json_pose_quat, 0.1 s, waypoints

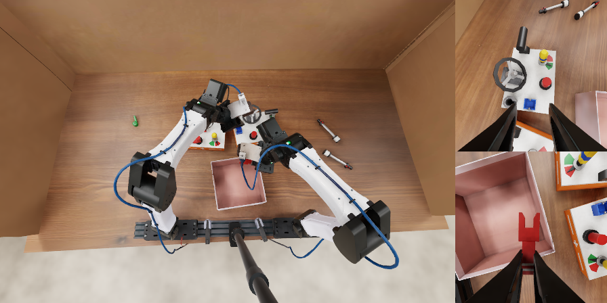R 233 -73 149, 7 33 -94, 98 -18 0, 13. L 394 -23 175, 21 -63 -75, -96 -27 -3, 39. Camera 31 33 899, 31 -1 -95, -2 -100 0
{"right": {"position": [0.233, -0.073, 0.149], "rotation": [0.109, -0.757, -0.630, -0.134], "gripper": 0.013}, "left": {"position": [0.394, -0.023, 0.175], "rotation": [0.201, 0.743, -0.567, 0.293], "gripper": 0.039}}

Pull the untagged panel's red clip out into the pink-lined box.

{"right": {"position": [0.204, -0.042, 0.132], "rotation": [0.104, -0.781, -0.599, -0.143], "gripper": 0.000}, "left": {"position": [0.402, -0.067, 0.160], "rotation": [0.181, 0.780, -0.532, 0.274], "gripper": 0.040}}
